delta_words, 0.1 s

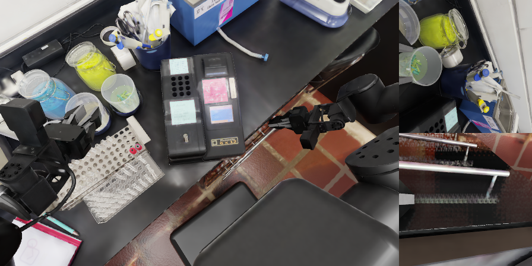R 275 746 289, -70 70 16, -50 -64 59, 0. L -264 470 208, 10 50 86, 99 0 -11, 31. Camera 674, 0 95 32, 100 0 0

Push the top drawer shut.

R left 1 up 1 away 2 tipaway 0 L right 0 tipaway 0 open 1
